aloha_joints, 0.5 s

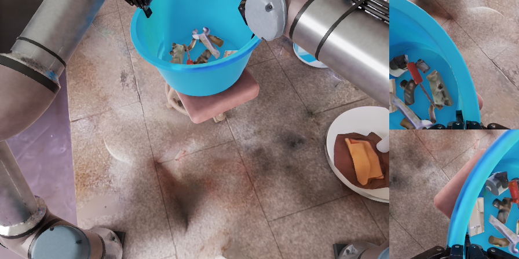R joints -50 -99 -81 -77 93 60, 546 -85 362, 14 17 -98, 32 93 20, 4. L joints 71 -64 56 -81 -102 0, 658 233 359, -8 -20 -98, 32 92 -21, 4. Camera -2 -11 874, 45 13 -88, 6 -99 -11
[1.231, -1.120, 0.974, -1.411, -1.779, 0.008, 0.05, -0.871, -1.725, -1.421, -1.352, 1.625, 1.053, 0.05]

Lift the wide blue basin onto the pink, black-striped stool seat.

[1.233, -1.133, 1.050, -1.484, -1.779, 0.008, 0.00, -0.872, -1.725, -1.484, -1.285, 1.623, 1.052, 0.00]
